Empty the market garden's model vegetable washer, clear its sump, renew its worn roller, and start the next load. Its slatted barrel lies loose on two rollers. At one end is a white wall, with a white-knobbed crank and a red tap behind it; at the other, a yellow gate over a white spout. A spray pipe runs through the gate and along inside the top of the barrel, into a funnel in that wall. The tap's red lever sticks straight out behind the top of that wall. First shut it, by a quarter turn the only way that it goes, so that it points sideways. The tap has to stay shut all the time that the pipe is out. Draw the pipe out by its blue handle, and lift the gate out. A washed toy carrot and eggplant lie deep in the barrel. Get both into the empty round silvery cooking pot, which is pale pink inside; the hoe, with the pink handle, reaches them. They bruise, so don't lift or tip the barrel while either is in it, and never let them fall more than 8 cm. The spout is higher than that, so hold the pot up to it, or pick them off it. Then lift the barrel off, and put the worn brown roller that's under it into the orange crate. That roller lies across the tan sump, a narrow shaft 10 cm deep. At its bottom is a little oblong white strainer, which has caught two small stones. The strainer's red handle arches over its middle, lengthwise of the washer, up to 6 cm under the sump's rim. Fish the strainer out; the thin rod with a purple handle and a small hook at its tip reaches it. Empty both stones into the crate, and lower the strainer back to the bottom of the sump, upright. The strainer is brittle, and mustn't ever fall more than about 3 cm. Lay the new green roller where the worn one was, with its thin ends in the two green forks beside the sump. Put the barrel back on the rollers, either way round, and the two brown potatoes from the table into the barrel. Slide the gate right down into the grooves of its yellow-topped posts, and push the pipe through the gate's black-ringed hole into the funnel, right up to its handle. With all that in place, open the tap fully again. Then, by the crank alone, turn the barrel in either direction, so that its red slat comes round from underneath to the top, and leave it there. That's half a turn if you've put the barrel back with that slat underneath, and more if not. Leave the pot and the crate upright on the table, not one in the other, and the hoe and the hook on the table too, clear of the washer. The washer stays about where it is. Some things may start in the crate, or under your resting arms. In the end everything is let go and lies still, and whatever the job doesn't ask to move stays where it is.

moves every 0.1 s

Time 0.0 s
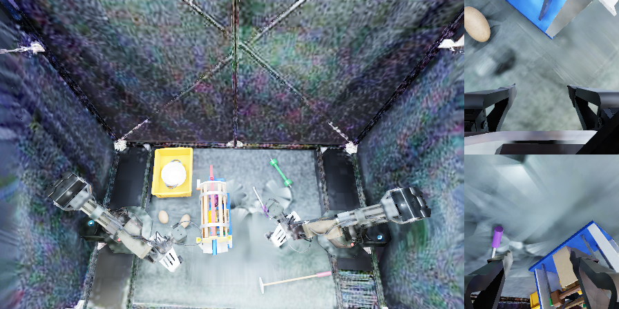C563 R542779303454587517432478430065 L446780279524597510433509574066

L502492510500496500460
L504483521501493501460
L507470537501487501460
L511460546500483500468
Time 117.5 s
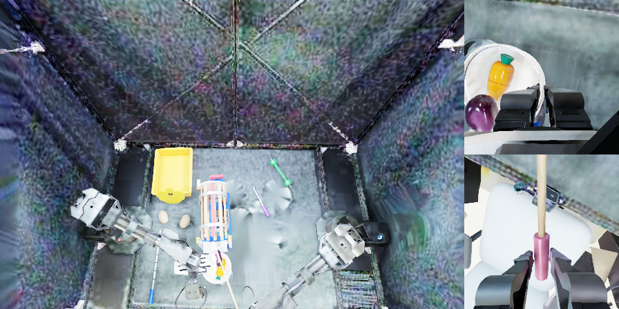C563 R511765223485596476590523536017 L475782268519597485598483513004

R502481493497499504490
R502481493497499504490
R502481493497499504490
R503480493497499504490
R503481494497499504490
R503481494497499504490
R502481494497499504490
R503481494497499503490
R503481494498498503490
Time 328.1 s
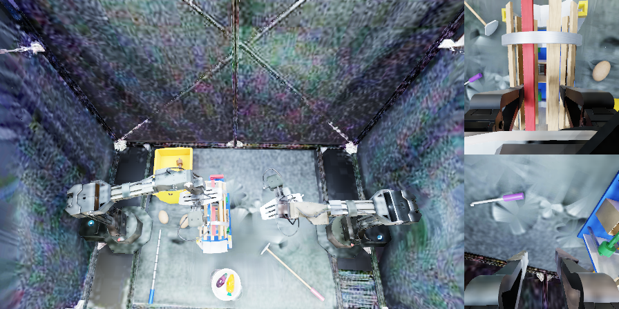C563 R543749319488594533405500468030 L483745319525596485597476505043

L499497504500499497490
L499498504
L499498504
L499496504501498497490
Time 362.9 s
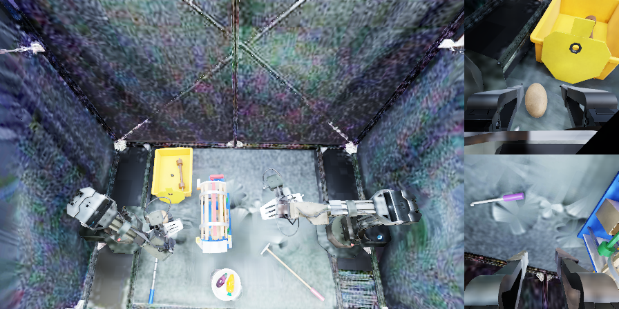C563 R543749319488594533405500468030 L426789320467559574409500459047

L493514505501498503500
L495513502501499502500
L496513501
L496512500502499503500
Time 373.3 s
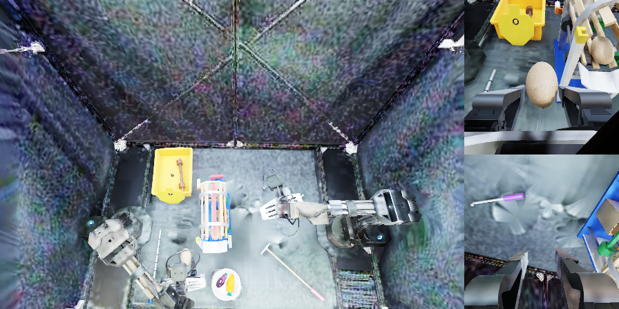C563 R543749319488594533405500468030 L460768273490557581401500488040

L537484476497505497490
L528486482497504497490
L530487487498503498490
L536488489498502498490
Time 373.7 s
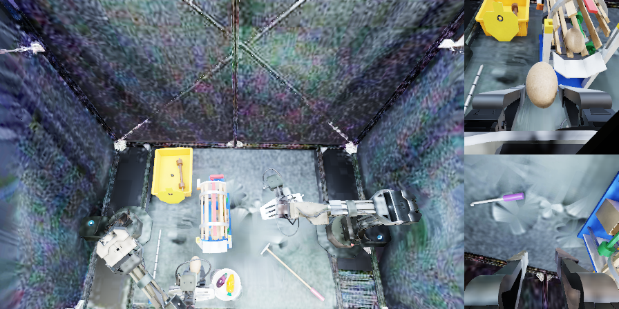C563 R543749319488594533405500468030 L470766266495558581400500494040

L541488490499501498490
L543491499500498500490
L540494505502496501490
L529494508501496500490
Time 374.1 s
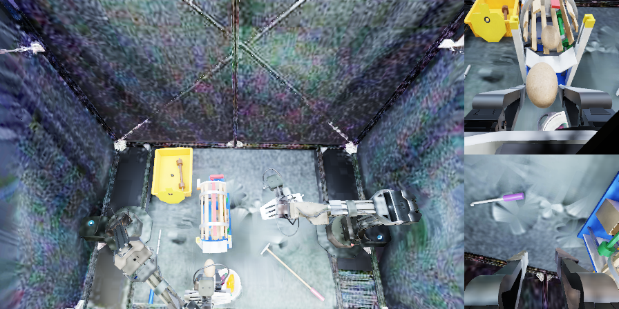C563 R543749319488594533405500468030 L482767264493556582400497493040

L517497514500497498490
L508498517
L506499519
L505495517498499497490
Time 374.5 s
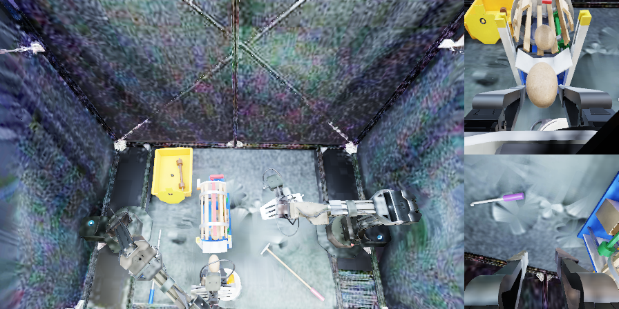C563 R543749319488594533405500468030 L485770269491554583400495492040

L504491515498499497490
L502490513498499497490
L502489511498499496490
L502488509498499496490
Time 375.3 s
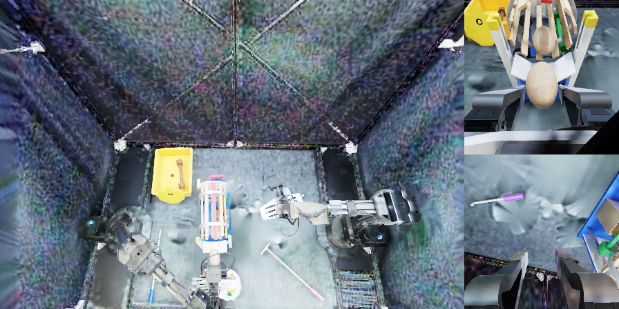C563 R543749319488594533405500468030 L485773274491555583400495492040

L503488507498499497490
L503487504498499496490
L503486504498499496490
L503486504498499496490
L503486503498499496490
L503486503498499496490
L503485503498499496490
L503486503498499496490
L503486503498499496490
L503486503498499496490
L503486503498499496490
L503485503498499496490
L503485503498499496490
L503486503498499497490
L503487503498499497490
L503486503498499496490
L503486503498499496490
L503486503498499496490
L503485503498499496490
L503485503498499496490
L503486503498499496490
L503486503498499497490
L503486503498499497490
L504486503498499496490
L504486503498499496490
L504486505498499496490
L503486507497500496490
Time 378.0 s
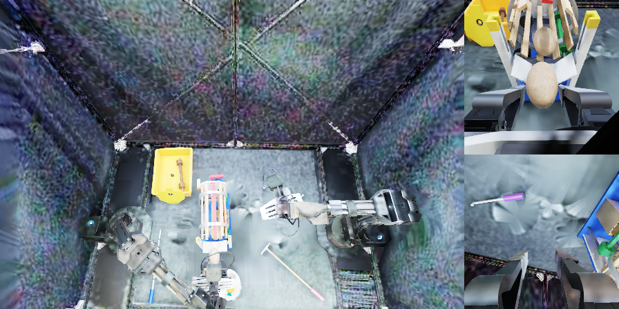C563 R543749319488594533405500468030 L485773275491554583400495492040

L504487510497499496490
L504486510497499496490
L503486510498499496490
L503486509498499496490
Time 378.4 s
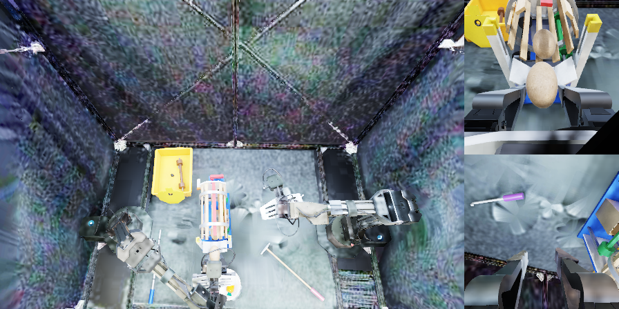C563 R543749319488594533405500468030 L485773277491555583400495492040

L503486510498499495490
L503486510498500495490
L503486510498500495490
L504487510498500496490
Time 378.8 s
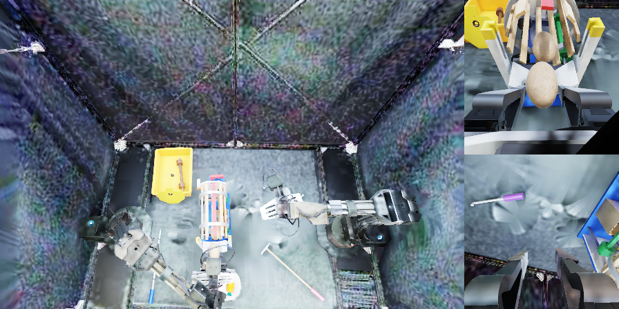C563 R543749319488594533405500468030 L485773279492555583400496493040

L504486510498499496490
L504486511498499496490
L503486510498499496490
L504486510498499496490
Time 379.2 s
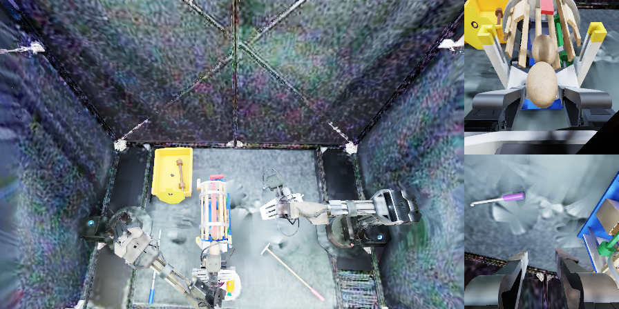C563 R543749319488594533405500468030 L485773281492556583400496493040

L504487510498499496490
L503487508498499496490
L503487508498500496490
L503487509499500496490
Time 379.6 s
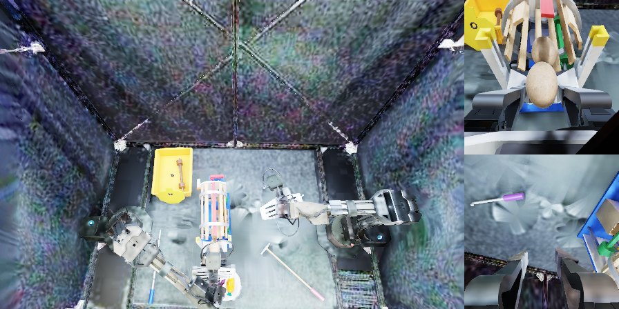C563 R543749319488594533405500468030 L485773283492556582400496493040

L503487510499499496490
L503487511499499496490
L504487511498499496490
L504487509498499496490
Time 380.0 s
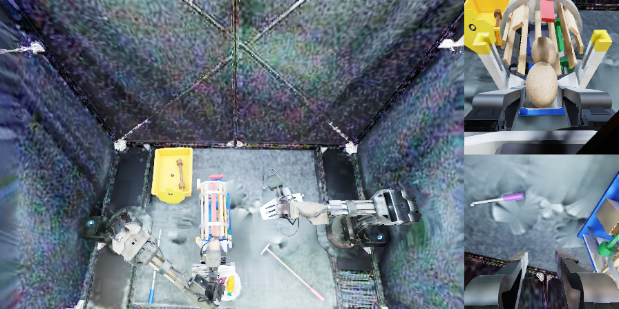C563 R543749319488594533405500468030 L485773285492556583400496493040

L503488508499499496490
L503488509499499496490
L503488511499499496490
L503487511498499496490
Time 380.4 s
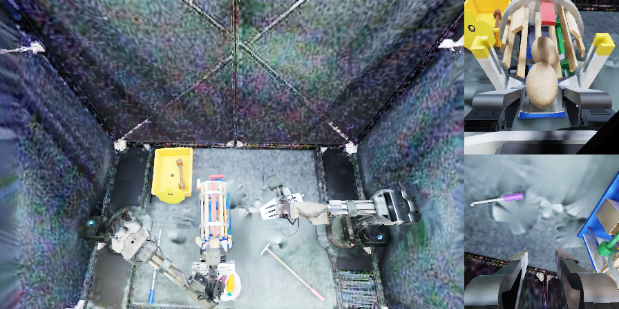C563 R543749319488594533405500468030 L485773287492556583400497493040

L503487511499499496490
L503488511499499497490
L503488511499499497490
L503488511499499497490
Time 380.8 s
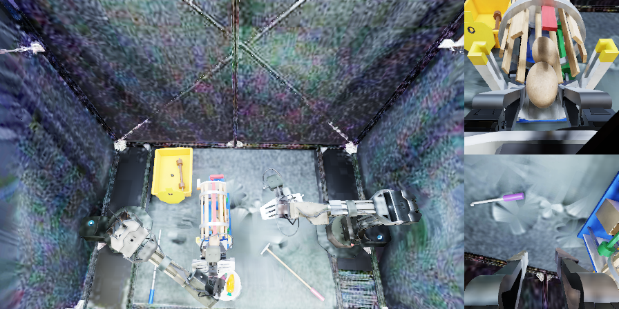C563 R543749319488594533405500468030 L484773289492556583400497493040

L503487511499499496490
L504488511498499496490
L504488511498499496490
L503488511499499497490
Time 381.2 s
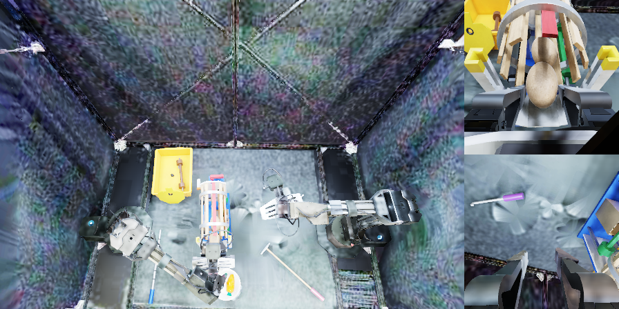C563 R543749319488594533405500468030 L484773291492556582400497493040

L503488511499499497490
L503488511499500496490
L503488511499500497490
L503488511499500497490
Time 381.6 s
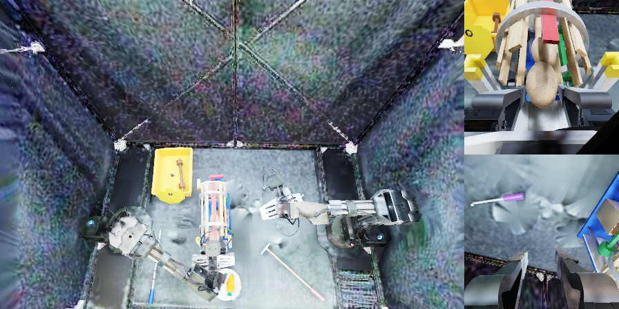C563 R543749319488594533405500468030 L484773293492556583400497493040

L503488511499499497490
L503489511499499497490
L503489512499499497490
L503489511499500497490
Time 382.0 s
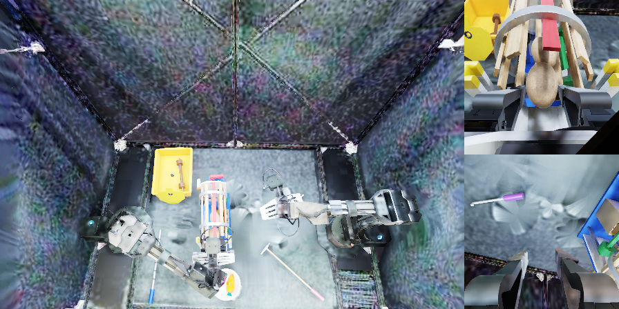C563 R543749319488594533405500468030 L484773295492556583400497492040

L503489512499500497490
L503489511499500497490
L503488511
L503489511
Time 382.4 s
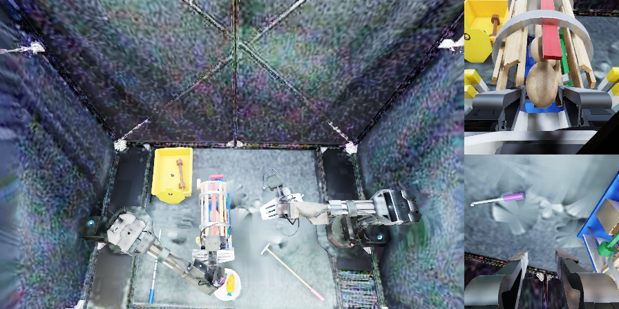C563 R543749319488594533405500468030 L484773297492556582400497493040

L502489511
L503489508
L503489506
L503489505
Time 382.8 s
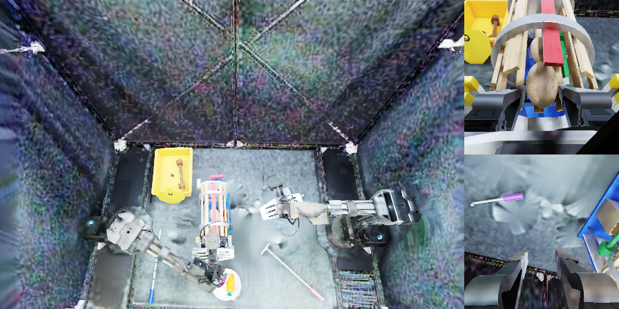C563 R543749319488594533405500468030 L484773299492556582400498493040

L503489505
L503489505
L503489505
L503489505
L503489505
L503489505
L503489505
L503490504
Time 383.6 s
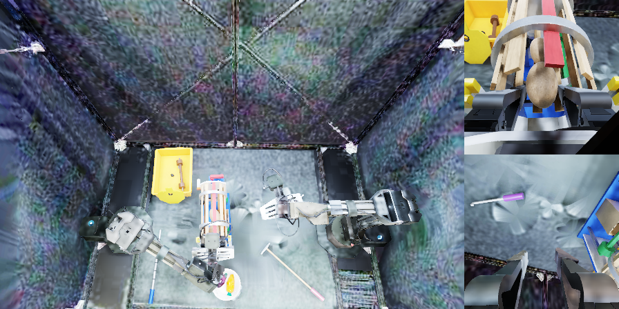C563 R543749319488594533405500468030 L484773299493557582400498493040

L500500500500500500490
L500500500
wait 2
L501499500500500500514
L501499501500500500508
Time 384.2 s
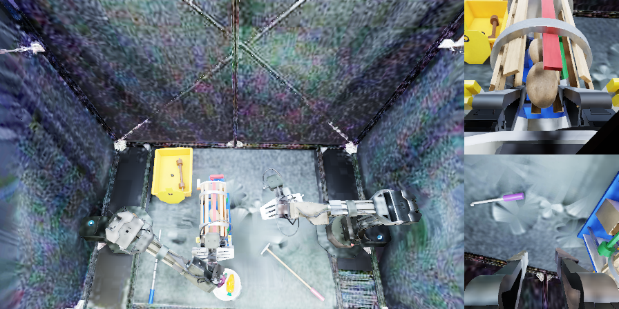C563 R543749319488594533405500468030 L484772299493557582400498493043

L500500501500500500506
hold
hold
hold
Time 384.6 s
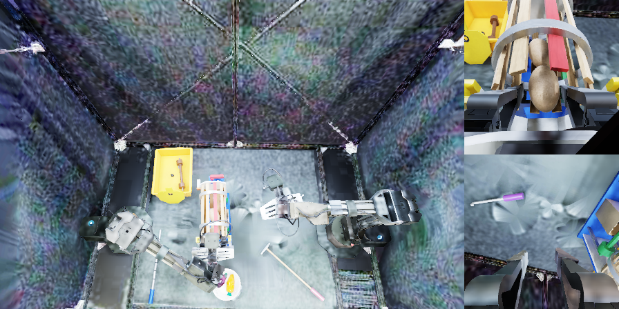C563 R543749319488594533405500468030 L484772299493557582400498493047

L502497490
L502495481
L503490467
L503487458
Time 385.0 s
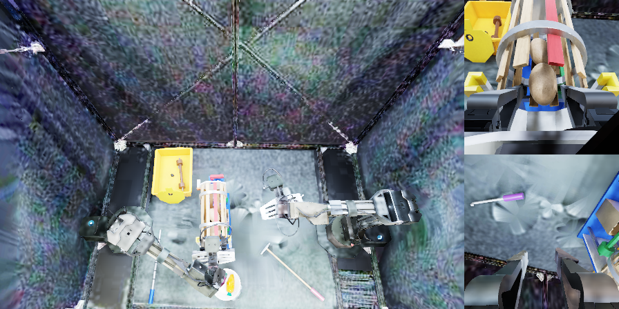C563 R543749319488594533405500468030 L485770294492556582400499491047

L502490464
L501486465498503501500
L501480463497504501500
L501473471492508503500
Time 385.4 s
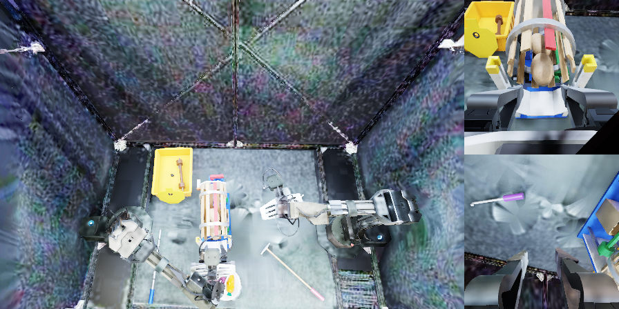C563 R543749319488594533405500468030 L485764283494558581400497495047

L500469479488513504500
L499467492485516504500
L498464501484516503500
L495468509484516504500
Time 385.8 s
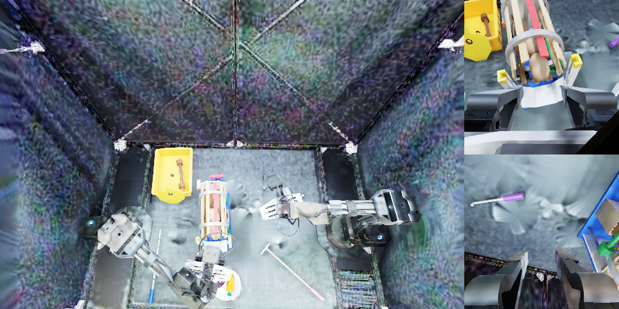C563 R543749319488594533405500468030 L484753281503570571402490515047

L492474515485516505500
L489479519485516505500
L486482520485516506500
L485486523486516506500
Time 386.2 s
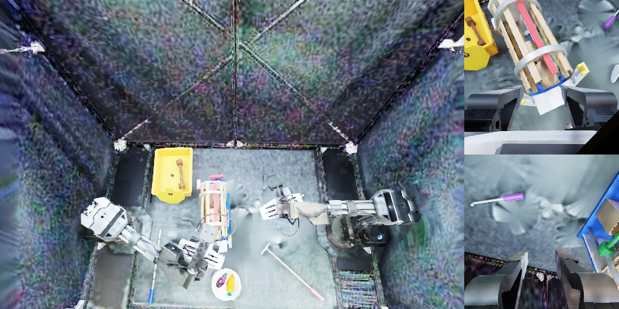C563 R543749319488594533405500468030 L479745288510582557408486536047

L484490524486516506500
L482495527486516505500
L482498528486516505500
L481501530487517504500
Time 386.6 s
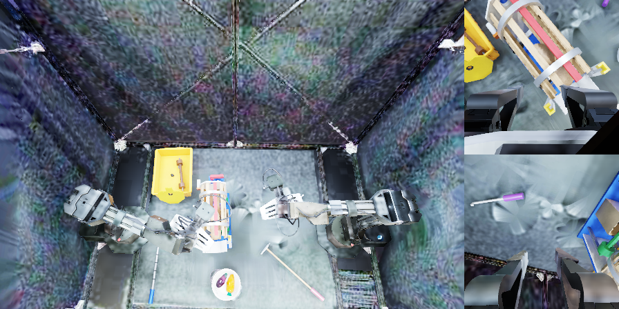C563 R543749319488594533405500468030 L472742299513590541419486557047

L480503530487517504500
L487503519491511503500
L488505519492510502500
L485509521491513503500
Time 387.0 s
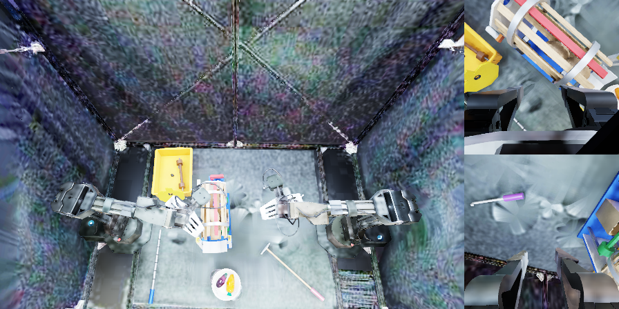C563 R543749319488594533405500468030 L465743309515595528431490571047

L489506518493509502500
L489507520493509501500
L486510520492513502500
L483511527492513501500
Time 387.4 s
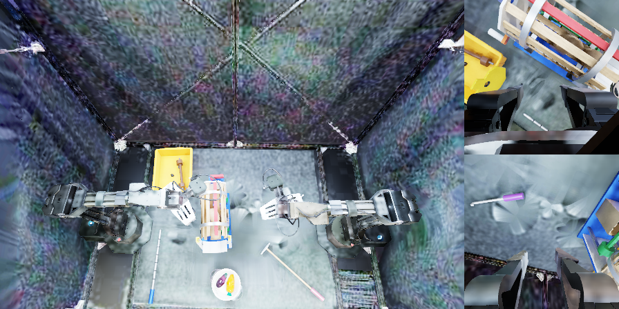C563 R543749319488594533405500468030 L458745318515597518442494581047

L482512529492512501500
L483513527492512500500
L483512526492513500500
L483513525492512499500
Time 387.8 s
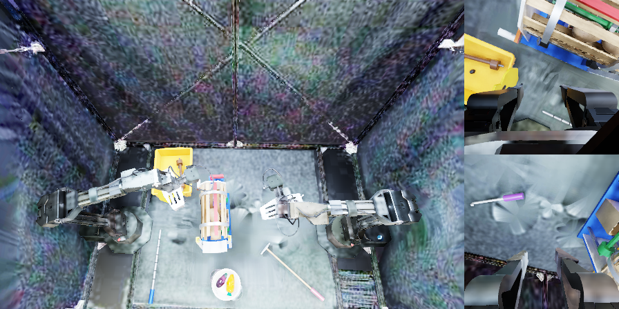C563 R543749319488594533405500468030 L450748329516598508457500590047

L483514525492512499500
L483515525492511498500
L483516525492511498500
L483516525492511497500
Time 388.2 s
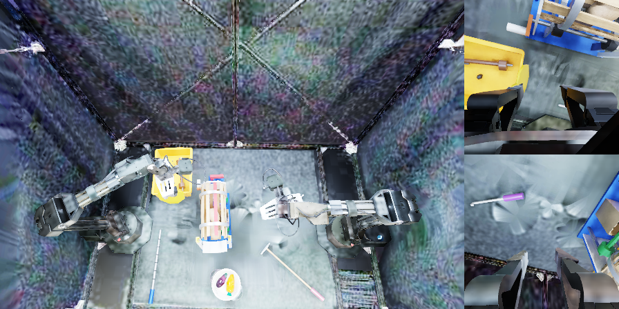C563 R543749319488594533405500468030 L442752339518598498472507596047

L483517525492511496500
L483519525492511496500
L484520524492510495500
L491515515493506497500
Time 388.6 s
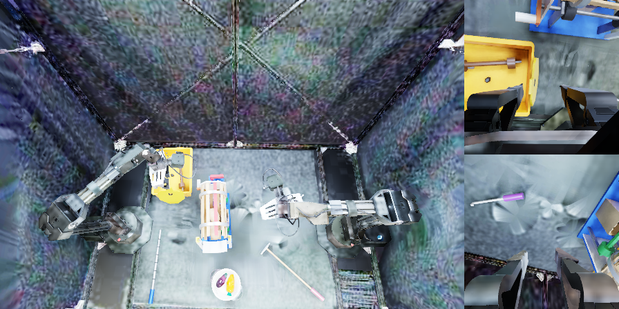C563 R543749319488594533405500468030 L435758348522597489486514598047

L494517511494505497500
L496519508495505496500
L496519508495505496500
L498517508495503497500
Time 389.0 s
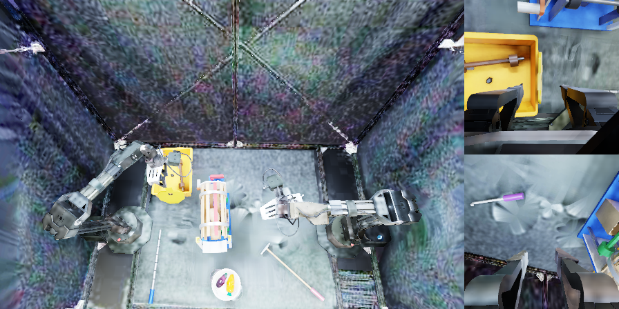C563 R543749319488594533405500468030 L431763351524596484494518598047

L501511505496502498500
L504511501497500498500
L505512499
L506512498
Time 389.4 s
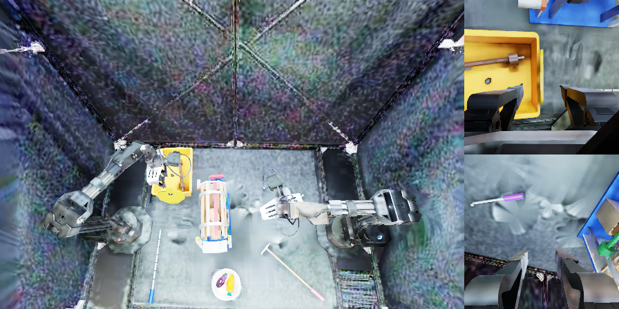C563 R543749319488594533405500468030 L430766351524595483495519598047

L505510499
L506509499
L506509499
L505510498
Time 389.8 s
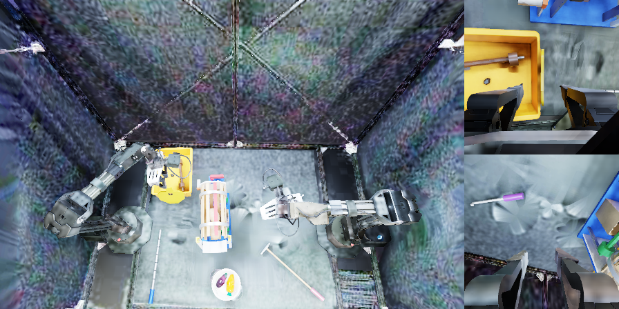C563 R543749319488594533405500468030 L430768351525595483494519598047

L506509498
L506507499
L506505499
L506504499
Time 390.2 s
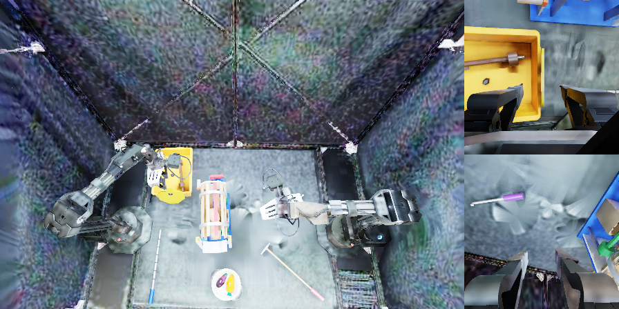C563 R543749319488594533405500468030 L430769351525595483494519598047

L506503499
L506503499
L505503499
L505502499
L504502499
L504502499
L504502500
L504502499
L504502499
L504502499
L504502499
L504502499
L504502499
L504502499
L504502499
L504502499
L504502499
L504502499
L505501500
L504501500
L505501500
L504502499
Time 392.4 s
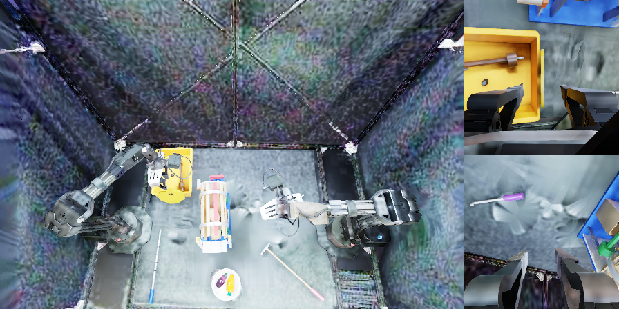C563 R543749319488594533405500468030 L431770350525595482494520598047

L504510497498501499485
L504517495497502499485
L504515496498501500492
L504515496
